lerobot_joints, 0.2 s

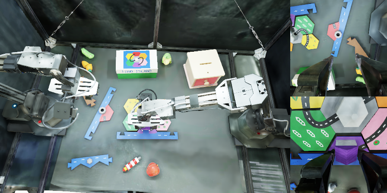R joints 3 33 -9 0 66 91, -39 18 32, 0 0 -100, 5 -100 0, 38. L joints -1 -27 22 -1 94 90, 1 249 250, 0 0 -100, 3 100 0, 40. Camera -271 19 890, 41 1 -91, 5 -100 1
{"right_j1.pos": 2.9, "right_j2.pos": 32.8, "right_j3.pos": -9.3, "right_j4.pos": 0.2, "right_j5.pos": 65.8, "right_j6.pos": 91.1, "right_grip.pos": 63, "left_j1.pos": -0.7, "left_j2.pos": -26.9, "left_j3.pos": 21.8, "left_j4.pos": -0.9, "left_j5.pos": 94.2, "left_j6.pos": 89.9, "left_grip.pos": 66}

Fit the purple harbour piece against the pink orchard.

{"right_j1.pos": 2.4, "right_j2.pos": 32.9, "right_j3.pos": -9.5, "right_j4.pos": 0.2, "right_j5.pos": 65.8, "right_j6.pos": 90.0, "right_grip.pos": 0, "left_j1.pos": -0.7, "left_j2.pos": -26.9, "left_j3.pos": 21.8, "left_j4.pos": -0.9, "left_j5.pos": 94.2, "left_j6.pos": 89.9, "left_grip.pos": 67}
